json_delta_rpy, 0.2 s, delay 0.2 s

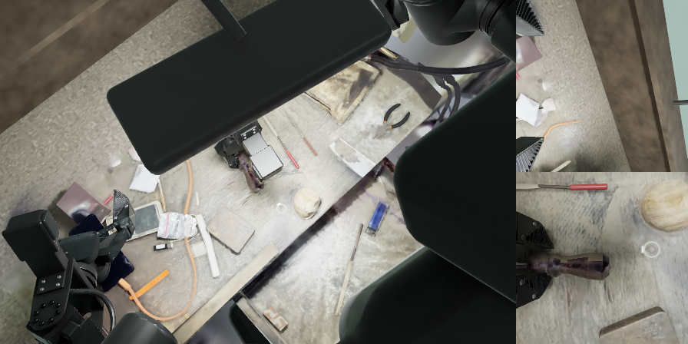R 365 57 20, -10 0 -99, 0 100 0, 29. L 377 329 247, 79 -22 -57, -27 -96 -1, 108. Camera 114 169 906, 23 -14 -96, -53 -85 0

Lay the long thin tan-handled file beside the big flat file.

{"right": {"position": {"x": 2.9, "y": -1.4, "z": 15.3}, "rotation": {"roll": 0.5, "pitch": -0.2, "yaw": 0.1}, "grip": 0.38}}
